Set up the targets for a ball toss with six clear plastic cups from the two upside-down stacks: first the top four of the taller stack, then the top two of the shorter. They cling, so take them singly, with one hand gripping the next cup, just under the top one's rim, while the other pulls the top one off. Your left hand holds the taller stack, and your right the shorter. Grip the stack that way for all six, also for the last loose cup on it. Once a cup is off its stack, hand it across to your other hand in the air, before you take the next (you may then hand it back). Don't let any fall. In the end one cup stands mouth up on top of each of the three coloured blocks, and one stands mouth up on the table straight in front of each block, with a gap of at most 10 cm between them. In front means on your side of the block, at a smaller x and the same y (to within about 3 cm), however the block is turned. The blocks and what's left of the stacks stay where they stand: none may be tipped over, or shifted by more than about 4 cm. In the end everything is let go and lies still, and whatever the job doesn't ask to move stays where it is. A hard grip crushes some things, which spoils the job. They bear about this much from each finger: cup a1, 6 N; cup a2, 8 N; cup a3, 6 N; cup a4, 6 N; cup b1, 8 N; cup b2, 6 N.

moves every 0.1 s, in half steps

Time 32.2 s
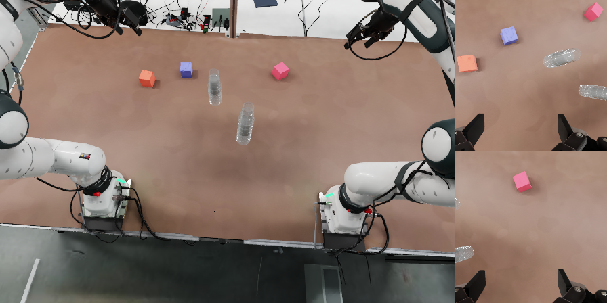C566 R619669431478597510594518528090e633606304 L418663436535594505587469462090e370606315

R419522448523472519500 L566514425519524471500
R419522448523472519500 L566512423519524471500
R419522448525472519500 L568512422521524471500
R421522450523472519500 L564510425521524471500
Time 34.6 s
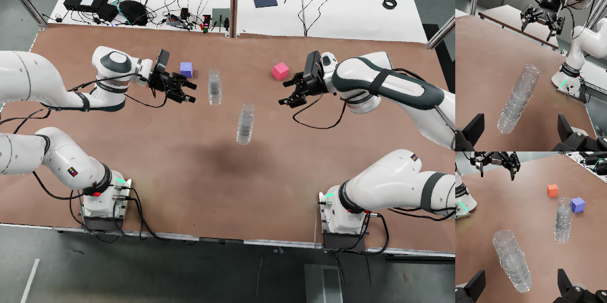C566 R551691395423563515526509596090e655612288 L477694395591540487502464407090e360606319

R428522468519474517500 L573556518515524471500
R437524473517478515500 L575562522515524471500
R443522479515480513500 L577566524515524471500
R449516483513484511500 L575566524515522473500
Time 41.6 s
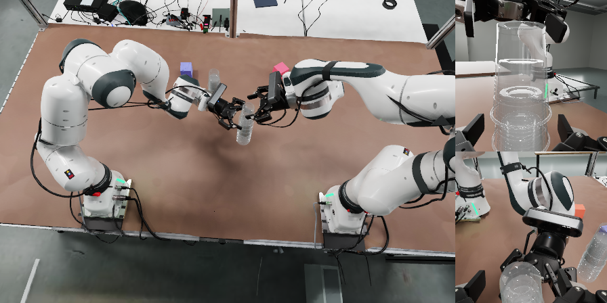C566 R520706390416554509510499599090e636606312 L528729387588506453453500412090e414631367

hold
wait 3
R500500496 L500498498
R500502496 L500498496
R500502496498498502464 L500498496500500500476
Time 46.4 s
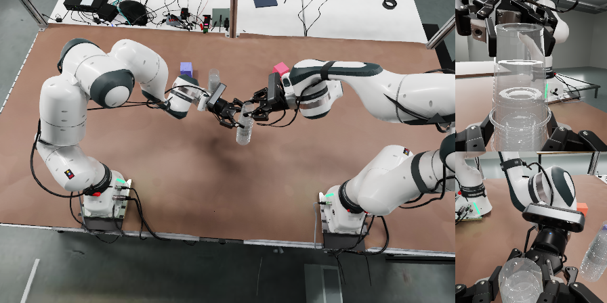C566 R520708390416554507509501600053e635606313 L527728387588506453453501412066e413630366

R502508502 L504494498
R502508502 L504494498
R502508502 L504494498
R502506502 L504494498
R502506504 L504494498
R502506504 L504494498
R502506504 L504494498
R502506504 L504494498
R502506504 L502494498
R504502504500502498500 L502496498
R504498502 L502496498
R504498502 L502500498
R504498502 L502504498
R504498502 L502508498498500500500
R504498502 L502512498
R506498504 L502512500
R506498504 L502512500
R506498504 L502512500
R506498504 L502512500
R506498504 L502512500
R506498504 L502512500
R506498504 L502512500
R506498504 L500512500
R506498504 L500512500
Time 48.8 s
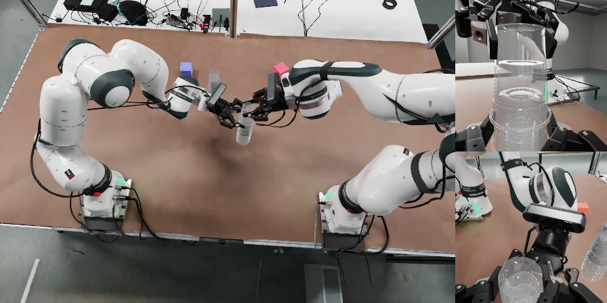C566 R520708389416554507509501600054e635606313 L528728387588505453453501412066e414631366

R506498504 L500512502
R506498504 L500512502
R506498504 L500512502
R504496504 L498510502
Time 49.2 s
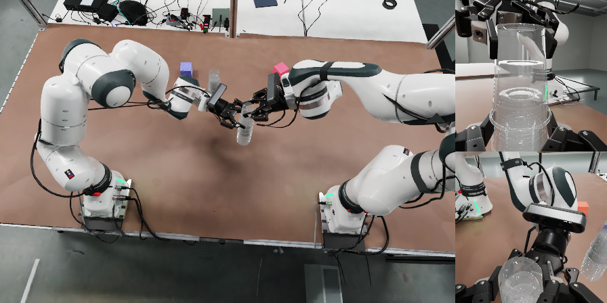C566 R520708389416554507509501600054e635606313 L528728386588504453453500412066e414631367

R502496504 L498510502
R502494504 L496508502
R502494502 L496508502
R500494502 L496508500
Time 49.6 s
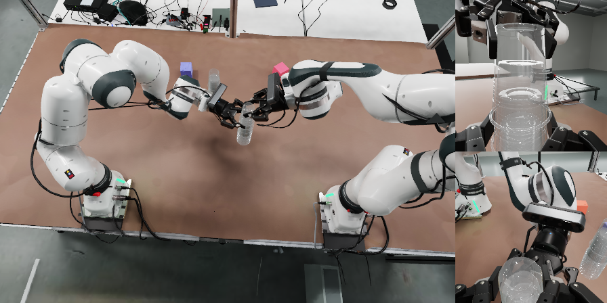C566 R520709390417555508510501600054e635606313 L528729387588505453453500412066e414631367

R500492502 L496506500
R500492502 L496506500
R500492500 L496506500
R500492500 L496506500
R498492500 L496506500
R498492500 L496506500
R498492500 L496506500
R498492500 L496506500
R498492500 L496504500
R498492500 L496504500
R498492500 L496504500
R498492498 L496508500500500504500
R498492498 L496512500
R498494498 L496512500
R498494498 L496512500
R498496498 L498510500
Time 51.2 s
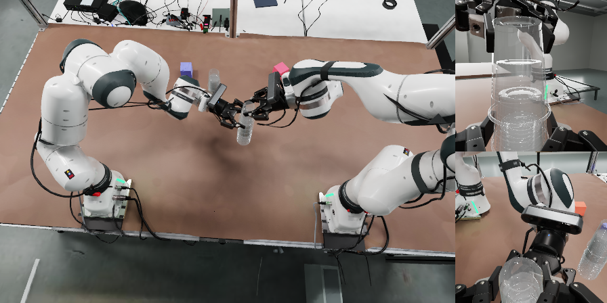C566 R520707390417555508510500599054e635606313 L528729387588505453453500412066e414631367

L498510500
R500506496 L498510500
R500508496 L498510500
R500508496 L498510500
R500508496 L498508500
R500508496 L498508500
R500508496 L498508500
R500508496 L498506500
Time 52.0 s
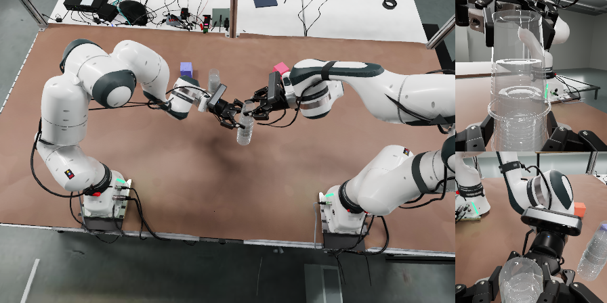C566 R521707390417554508510500599054e636606313 L528730387588505453453500412066e414631367

R500506496 L498506500
R498506498 L498506500
R498504498 L498504500
R498504498 L498504500
L498504500
hold
hold
hold
L498504500
L498506500
L498504500
L498504500
L500504500
L500504502
L500504502
L500504502
L500504502
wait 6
L500506502
L500506502
L500506502
L500506502
L500506502
L500506500
L500506500
L500506500
L500506500
L500506500
L500506500
L500506500
L500506500
L500506500
L500506500
L500508500
L500510500
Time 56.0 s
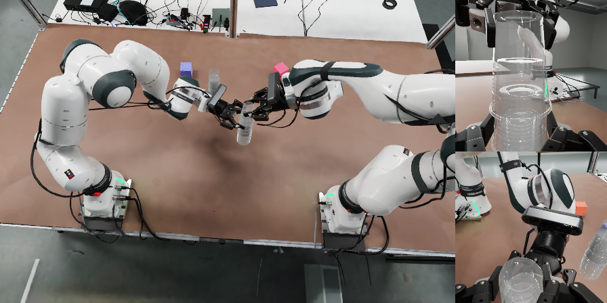C566 R520708390416554508510501599054e636606313 L528730387588506453453499412066e414631367

L500510500
L500508500
L500508500
L500508500
L500508500
L500508500
L500508500
L500508500
L500508500
L500508500
L500508500
L500508500
L500508500
R504492498502500504500 L500504500
R508484494 L500500500
R511476489502500506500
R515468485504500508500
R521460483504500510500
R525454477504500510500
R525456475504500510500
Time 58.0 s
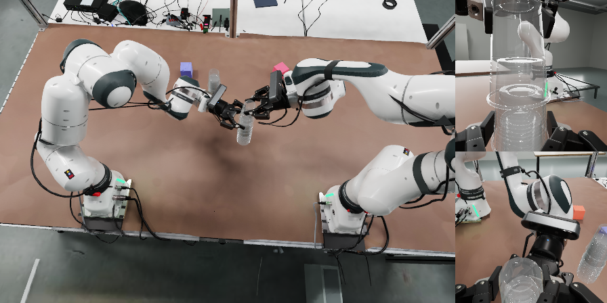C566 R521704390415552509510500599054e638606311 L528730387588506453453499412066e414631367

R523456475504500510500
R519456479504500510500
R517456483504500510500
R515452485506500510500
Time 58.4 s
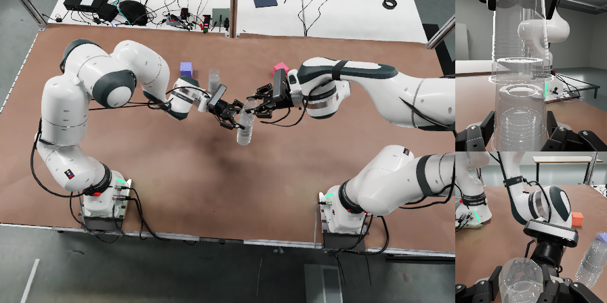C566 R522699389414549510510498599054e642606309 L528730387588506453453499412066e414631367

R513450485507500512500
R513448485507500512500
R513452485506500510500
R515456485506500510500 Le510502494
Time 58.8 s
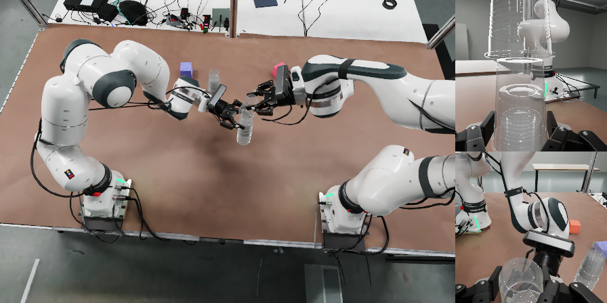C566 R522693389412546511511496599054e645607307 L528730387588506453453499412066e414631367

R515468485504500508500 Le510502492
R515472485504500506500
R515474487504500506500
R513474487504500506500
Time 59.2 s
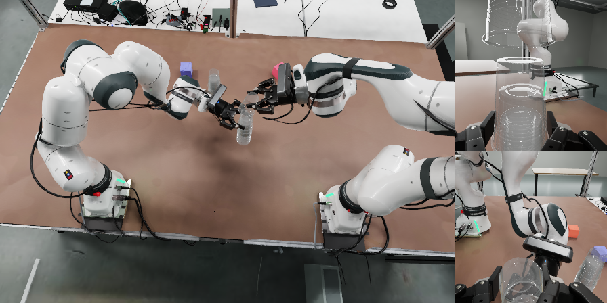C566 R522690389411544512511495599054e647607305 L527731386588507452452500412066e415631366

R513472487504500506500
R513472487504500506500
R513476487504500506500
R513482487504500506500
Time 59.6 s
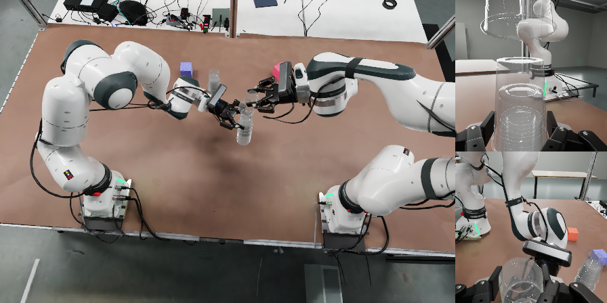C566 R522688389410543512511494599054e648607304 L527731386588507452452500412066e415631366

R513486487
R513490487
R513490487
R513490487
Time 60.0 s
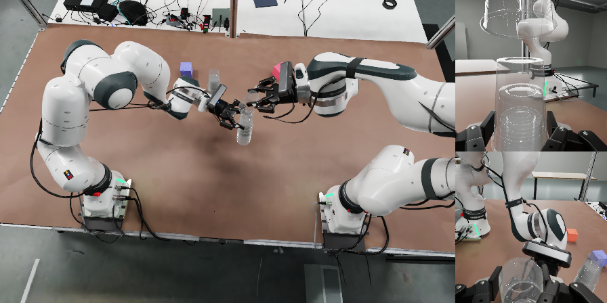C566 R522687389410542513511494599054e648607304 L527731386588507452452500412066e415631366

R513490489
R512492491
R508494496
R502498500
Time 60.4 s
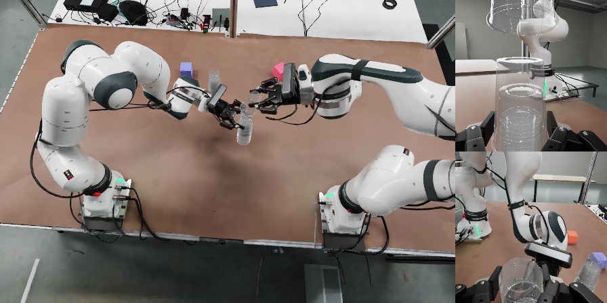C566 R524686387409540513511493599054e651608302 L527731386588507452452500412066e415631366

R500500502
R498502504
R496504504
R496504504
R498504504
R498504506
R498504504
R496504504
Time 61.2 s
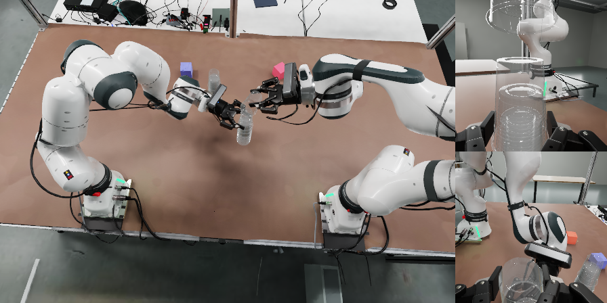C566 R524686387409540513511493599054e651608302 L527731386588507452452500412066e415631366

R496504502
R496504502
R496504502
R496502502
R496500502
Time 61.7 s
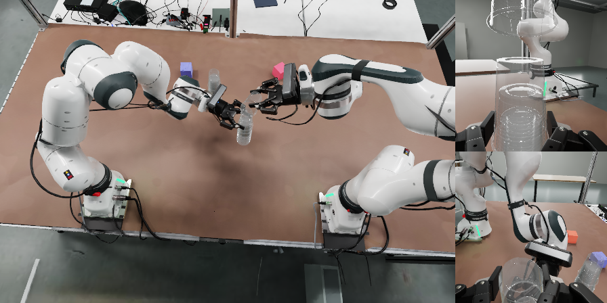C566 R524687387410541513511493599054e651608302 L527731386588507452452500412066e415631366

R496498502
R496496504
R498498502
hold
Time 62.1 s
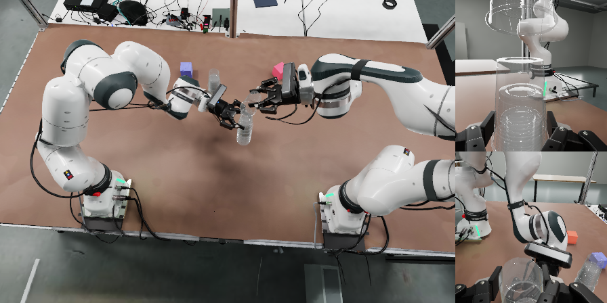C566 R523686388410541513511493599054e650608302 L527731386588507452452500412066e415631366

hold
hold
R492482506498496504500 L502500502498500498524
R485464513496492508500 L502500502498500498524
